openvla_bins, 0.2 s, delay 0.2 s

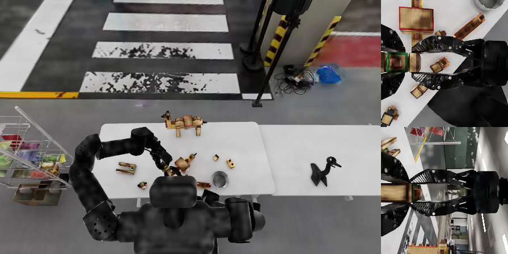R -138 272 1272, -68 -63 38, 73 -57 37, 31. L -163 241 1275, 17 68 72, -73 57 -37, 31. Camera 1429, 2 -53 -85

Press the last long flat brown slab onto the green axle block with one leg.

130 130 126 128 128 128 43 128 128 128 128 128 128 44
